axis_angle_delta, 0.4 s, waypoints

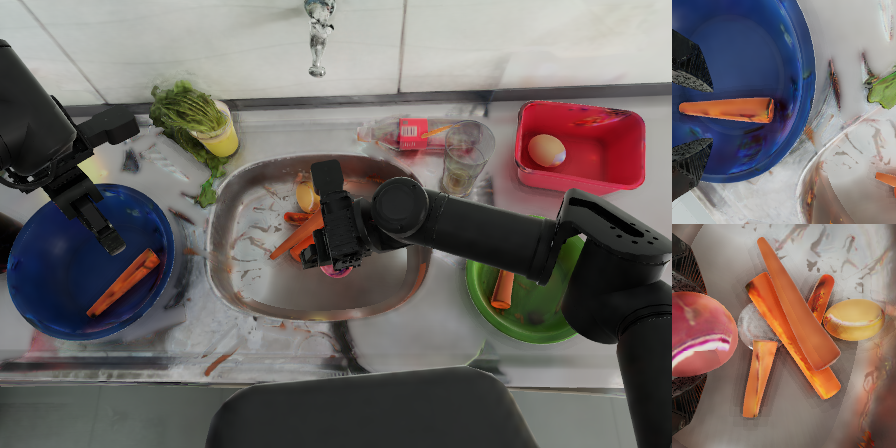R 381 32 86, 10 10 -99, 17 -98 -9, 66. L 390 397 236, -29 1 -96, -69 -70 20, 44. Camera 134 -6 958, 34 3 -94, -5 -100 -5

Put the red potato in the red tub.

right position: -0.6 -4.7 5.7; rotation: -0.51 0.12 0.85 1.0; gripper: 2.5
left position: 0.6 -2.1 0.2; rotation: 0.43 -0.77 -0.47 0.1; gripper: 4.5
